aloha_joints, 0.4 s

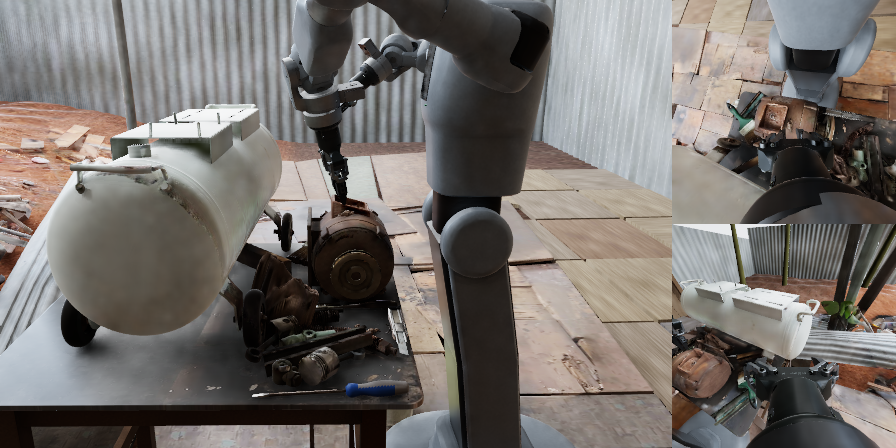R joints -142 48 112 122 54 -32 -49, 304 -462 343, 76 30 -58, 37 -93 1, 102. L joints 134 60 -90 -118 -26 -1 55, 266 -11 226, -21 -23 -95, -25 95 -18, 24. Camera 327 1257 572, -4 -95 -30, -100 4 0
[2.345, 1.049, -1.566, -2.064, -0.454, -0.019, 0.958, 0.24, -2.486, 0.830, 1.952, 2.121, 0.950, -0.562, -0.854, 1.00]

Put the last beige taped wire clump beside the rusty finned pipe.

[2.382, 1.091, -1.548, -2.058, -0.430, 0.017, 0.929, 0.24, -2.486, 0.830, 1.952, 2.121, 0.950, -0.562, -0.854, 1.00]
